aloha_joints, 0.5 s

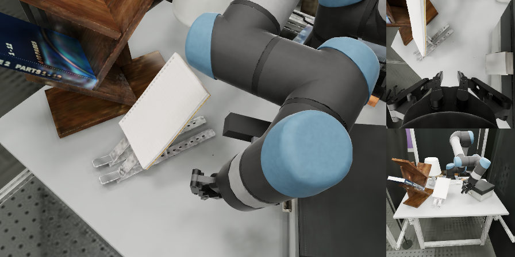R joints -175 -67 86 -102 -115 -205, 606 81 112, -7 -43 -90, -53 78 -33, 40. Camera 839 263 675, -44 -43 -79, -63 77 -7
[-3.058, -1.167, 1.499, -1.785, -2.004, -3.581, 0.47]

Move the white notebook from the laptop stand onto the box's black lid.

[-3.039, -1.224, 1.607, -1.873, -2.137, -3.033, 0.47]
